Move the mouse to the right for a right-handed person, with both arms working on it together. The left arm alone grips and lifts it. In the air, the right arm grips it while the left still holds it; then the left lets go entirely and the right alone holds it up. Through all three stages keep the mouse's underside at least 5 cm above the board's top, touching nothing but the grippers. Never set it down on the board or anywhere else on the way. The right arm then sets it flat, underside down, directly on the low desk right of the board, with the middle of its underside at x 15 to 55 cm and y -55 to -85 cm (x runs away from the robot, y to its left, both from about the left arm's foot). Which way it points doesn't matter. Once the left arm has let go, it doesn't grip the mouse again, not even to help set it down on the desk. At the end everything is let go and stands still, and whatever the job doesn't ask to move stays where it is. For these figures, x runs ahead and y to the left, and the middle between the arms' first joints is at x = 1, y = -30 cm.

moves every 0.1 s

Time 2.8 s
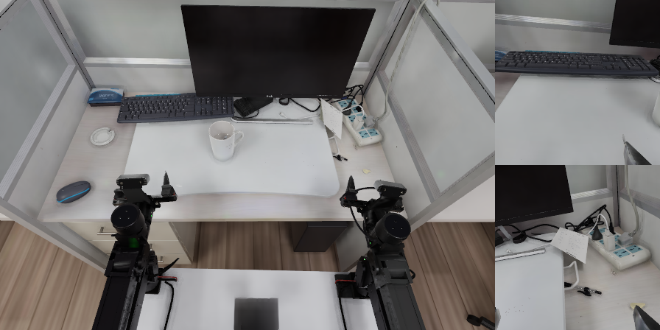C557 R589668350504504600598517495088 L435670352498511599599488504088

R499500499497500499500 L493500501497499499500
R499501497495500498500 L486500503493497499500
R498500495490499497500 L470498506486495497500
R498501493486499495500 L458497508479493496500
R497502492484498494500 L448498510474492495500
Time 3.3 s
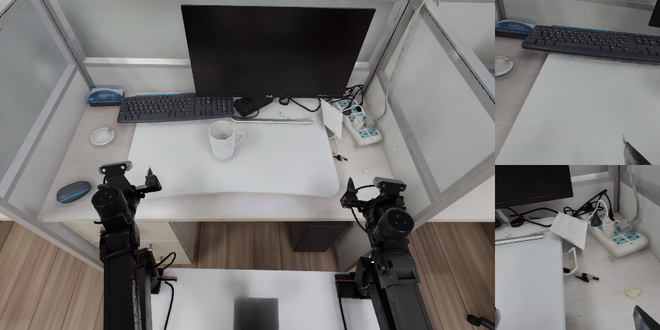C557 R588668348503517598599513495088 L421670354488534593597486518088

R498504491483499494500 L444499511471492495500
R498505491482499494500 L439501511468490494500
R498504491482499494500 L436501510466489494500
R498504491483499494500 L440503506467489495500
R498503492485499495500 L445503504470490495500
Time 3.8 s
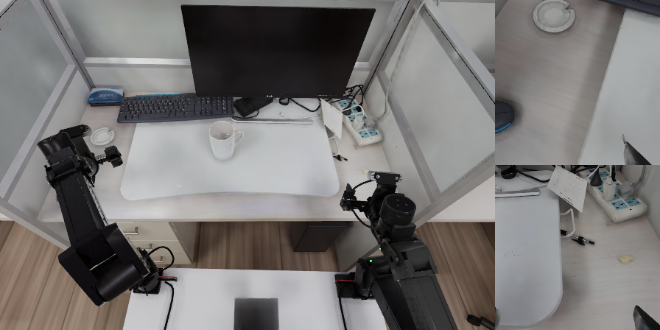C557 R586669344503543590600504495088 L392669362479576562591493540088

R499503493489500496500 L462503500478493496500
R500502495493500497500 L475502498485495498500
R501501497496500499500 L490501496492498499500
L496500497496499500500
L499500497
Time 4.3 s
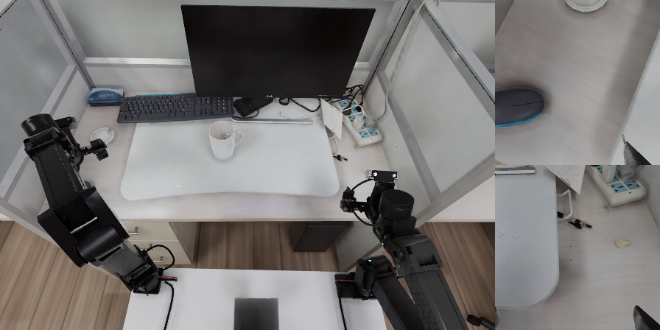C557 R586670343504551586600500495088 L384670362478586546589498546088

R499498500 L499499498
R499498501
hold
hold
hold
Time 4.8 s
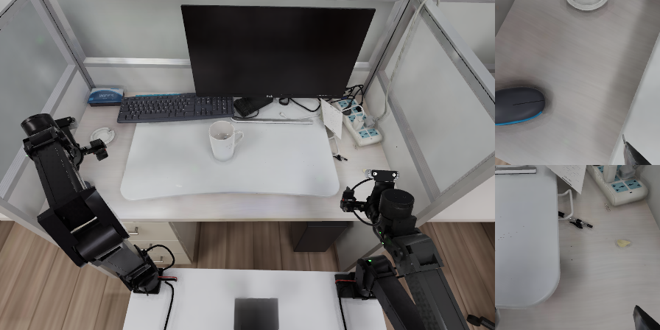C557 R586670343504551586600501496088 L383670362478586546589499546088

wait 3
L497503500498505500500
L494506499495510501500
L490514499490520501500
L488519499487528502500
L487521498485533502500
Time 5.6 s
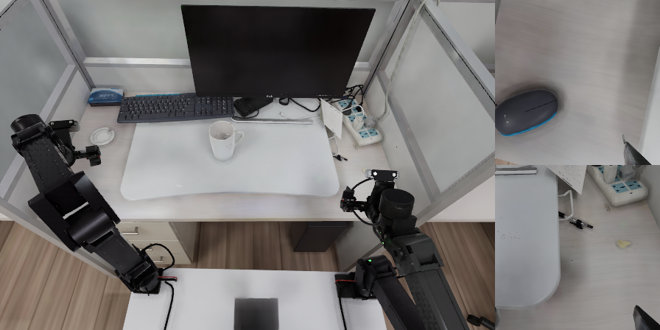C557 R586669343503551586600501496088 L378675362485591538597506522088

L488521497484535503500
L488521497484536503500
L488521496483536502500
L487520494483536503500
L487520494482536503500
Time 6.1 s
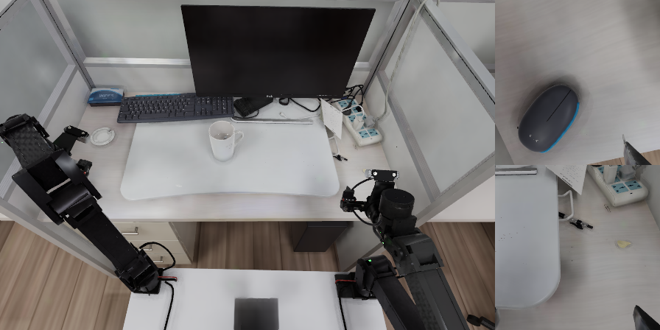C557 R586669343503551586600501496088 L370683361496598519594510467088

L487520494482535503500
L487521494482535502500
L489520494484533501500
L489519494485530501500
L492514495489523501500
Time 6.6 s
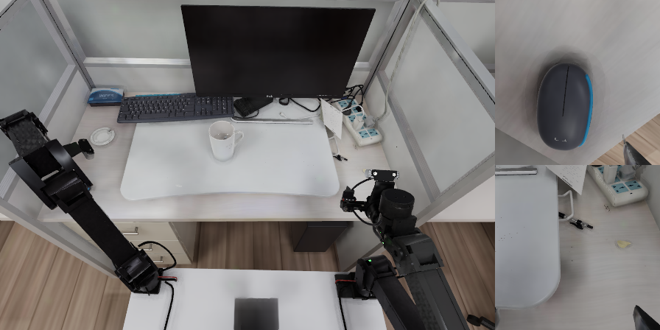C557 R586669343503551586600501496088 L362692359495600498566502425088

L496510497492516500500
L500505498495509500500
L502503498497504499500
L503502499
L503502499
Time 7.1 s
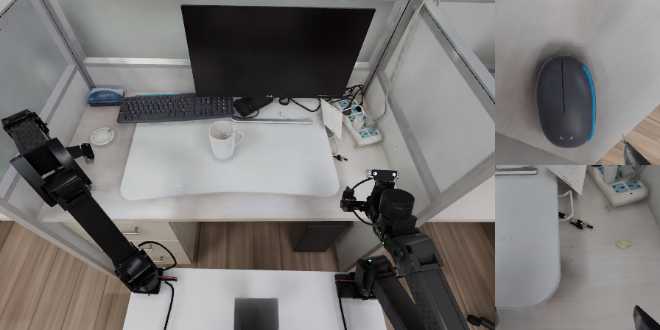C557 R586669343503551586600501496088 L360693359493600494558499418088

L504502498
L504502498
L503502499
L502501500
hold
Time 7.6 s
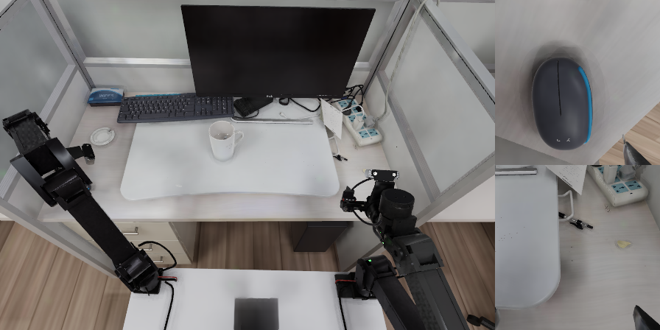C557 R586669343503551586600501496088 L361694359494600493557497418088

hold
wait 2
L499509500
L497517501
L497529501
L496535502
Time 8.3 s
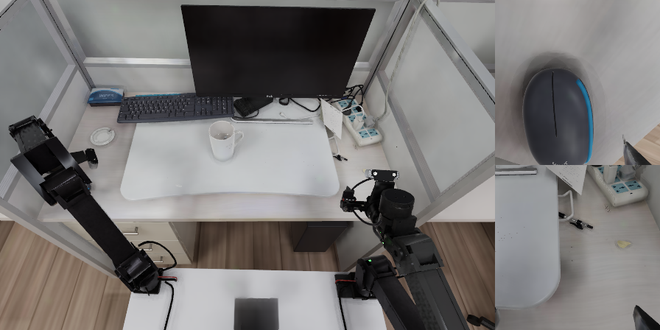C557 R586669343503551586600501496088 L361702359495600491557496418088

L497530502
L497523502
L497515502
L498512502
L499506502
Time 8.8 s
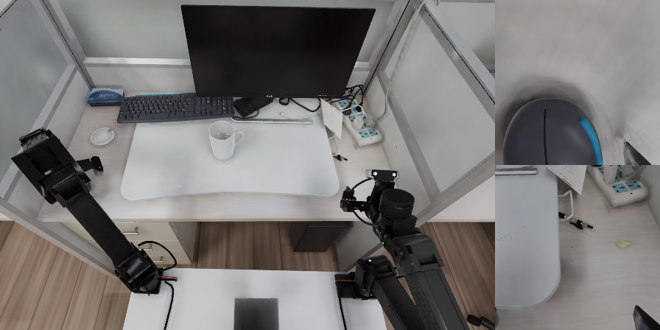C557 R586669343503551586600501496088 L361711359495600492557497418088

L499502501
hold
hold
hold
L500501501501500500460
L500500501501500500460
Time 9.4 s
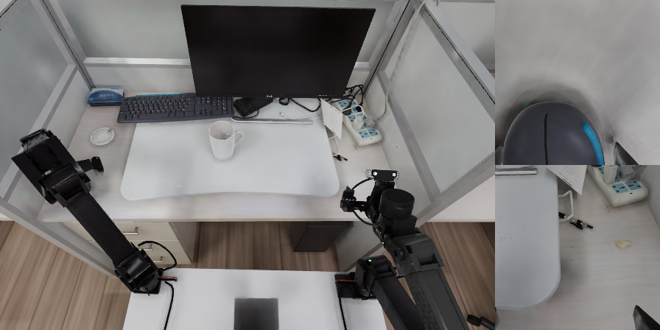C557 R586669343503551586600501496088 L361711359494600492557497418067

L499500500500500500460
L499499500500500500460
L499499500500500500460
L499499500500500500460
L499488500
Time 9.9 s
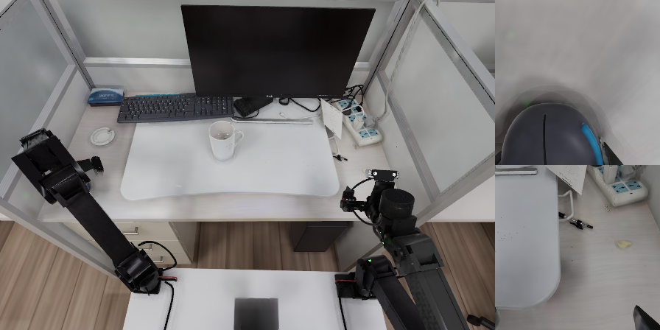C557 R586669343503551586600501496088 L361711359495600493557497418059

L500478499
L500456499
L501438499
L505427499500499501490
L511427497500497500490
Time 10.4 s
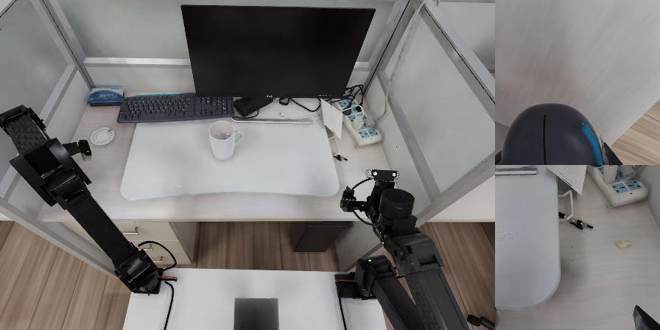C557 R586669343503551586600501496088 L360687360493600494558499418059

L536446495499489499490
L558465494499482499490
L572484495498476499490
L573494497499472500490
L570499497500470501490
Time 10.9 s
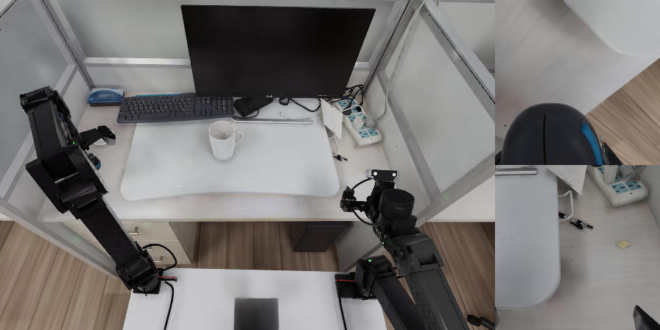C557 R586669343503551586600501496088 L389675357497599490578496438059

L567499497501469502490
L564499498501470502490
L562500498501470501490
L560500498501470501490
L560500498500471501490
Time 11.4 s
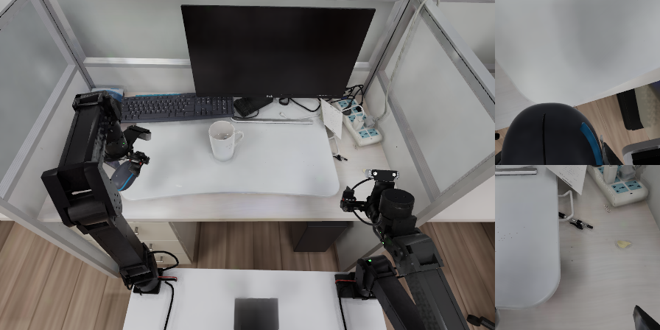C557 R586669343503551586600501496088 L419675355499599489597498475059

R491499497500494500500 L559500497500471501490
R481499495500489500500 L557500496500471500490
R464499490500478500500 L556500497500471500490
R454499487499471499500 L556500497500471500490
R448498485499466499500 L557501497500472501490
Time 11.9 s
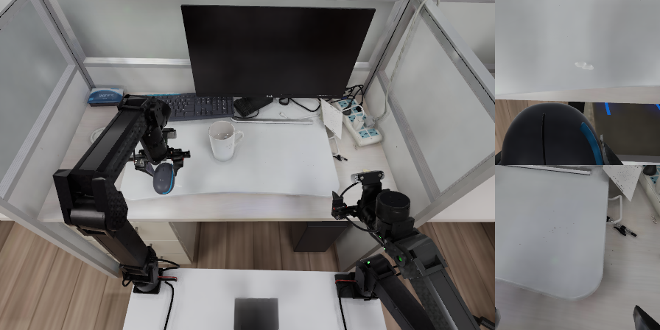C557 R572668340478550584597501525088 L446675353502599489599499514059

R447498485500465499500 L557500497500472501490
R446498485500465500500 L558500498500471501490
R446496485501465500500 L559501499500471501490
R444495488501467500500 L562501499500471501490
R442494491501468501500 L563501499501471500490
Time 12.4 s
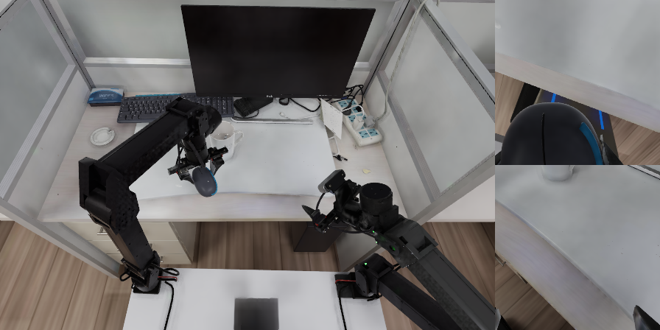C557 R546668334438552559570501572088 L475676351505599490586501551059

R445494500502476501500 L566501499501470500490
R450494507502483502500 L568501499500470500490
R464495511502492501500 L565502499500472501490
R476495510502497502500 L558501498500474501490
R489496506 L541500498500481501490
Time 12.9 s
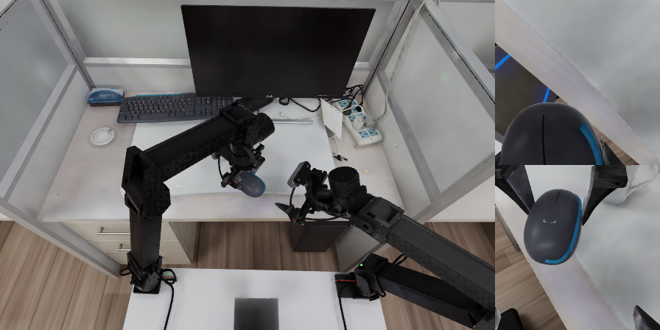C557 R528667338427552546554501584088 L506676349508599493561501579059

R496498503 L527500499500486501490
R499498502 L512500500500492501490
L503500501501496501490
hold
hold
